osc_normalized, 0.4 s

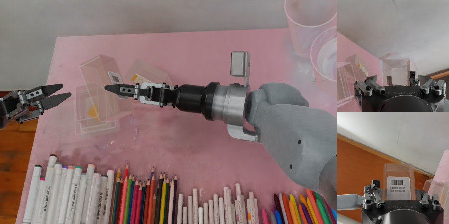R 487 95 163, 14 99 0, 39 -5 -92, 70. L 475 189 182, 47 -87 -15, -25 -29 92, 89. Camera 145 -205 871, 37 25 -89, 10 -97 -23

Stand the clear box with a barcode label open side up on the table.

[0.019, 0.038, 0.052, 0.154, 0.145, -0.098, -0.19, 0.019, -0.072, -0.001, -0.253, -0.002, 0.041, -0.77]
